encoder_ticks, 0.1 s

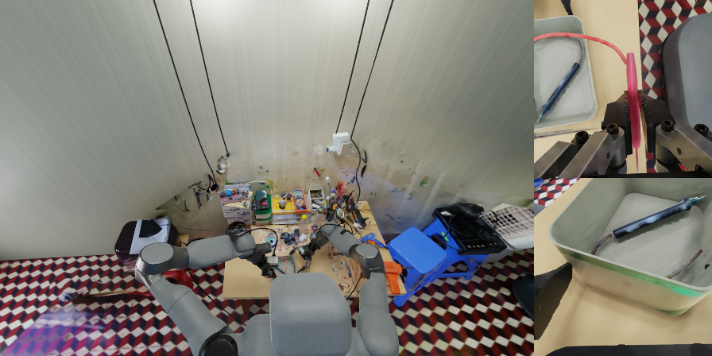R joints 4 68 -76 34 58 34 -81, 468 -51 31, -37 73 -57, 89 45 0, 100. L joints 138 46 -85 -110 -63 32 35, 358 53 164, -11 -39 -91, -99 1 11, 8. Camera -112 66 1334, 70 0 -71, -3 -100 -3
2089,2821,1179,2432,2703,2439,1127,100,3613,2566,1081,795,1332,2414,2448,8

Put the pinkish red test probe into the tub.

2089,2821,1179,2432,2703,2439,1127,100,3619,2618,1074,788,1209,2467,2336,0
